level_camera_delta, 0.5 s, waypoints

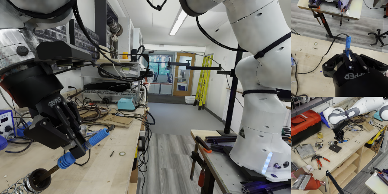R -122 161 247, 48 87 8, 14 1 -99, 22. Camera 337, 1 20 98, 100 -5 0

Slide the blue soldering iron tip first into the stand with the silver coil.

R482510497499500500478
